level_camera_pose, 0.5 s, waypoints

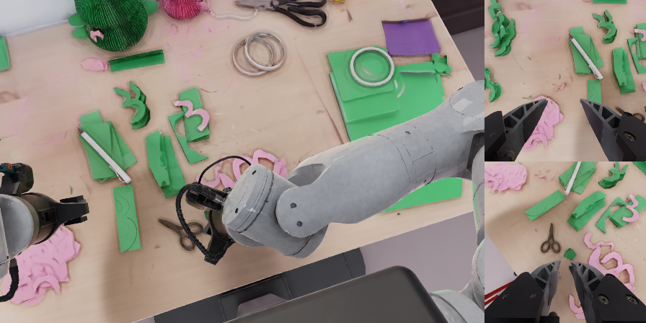R -40 709 100, -32 94 12, 43 3 90, 20. L -300 700 110, -2 96 27, 98 -3 17, 56. Camera 786, 0 96 27, 100 0 0
R490677275468594512543503590020 L425675277498596527598497517056

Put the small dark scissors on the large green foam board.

R484683267468594514543501590020 L425678277497598517598500520051
